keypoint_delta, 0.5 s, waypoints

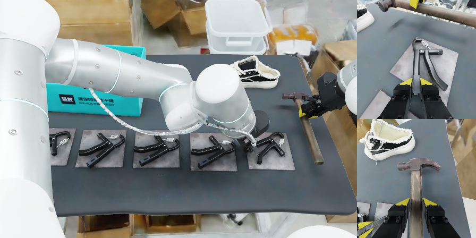R 449 772 661, -28 93 23, 96 29 1, 28. L 255 825 563, 39 90 21, 47 0 -88, 16. Camera 849, 2 77 63, 100 -2 0

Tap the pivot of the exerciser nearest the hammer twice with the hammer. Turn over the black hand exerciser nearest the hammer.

R491476472532513485468487513 L500500500493500514507500486
